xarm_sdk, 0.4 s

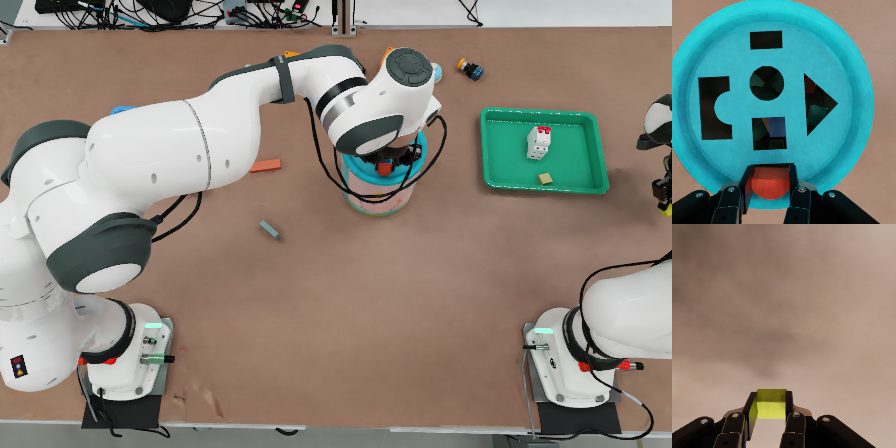R 331 -826 64, -47 -16 -87, 34 -94 -1, 28. L 354 -86 219, 10 -1 -99, -9 -100 0, 34. Camera -98 3 1024, 36 2 -93, 1 -100 -2
right.set_servo_cartesian([331.4, -825.9, 64.4, -179.5, 29.8, 19.9])
right.set_gripper_position(268)
left.set_servo_cartesian([354.4, -86.5, 219.5, -179.9, -6.0, -5.2])
left.set_gripper_position(324)

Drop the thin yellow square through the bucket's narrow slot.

right.set_servo_cartesian([330.4, -829.9, 70.1, -179.7, 30.1, 21.1])
right.set_gripper_position(0)
left.set_servo_cartesian([354.6, -84.1, 221.1, -179.6, -6.2, -5.1])
left.set_gripper_position(0)
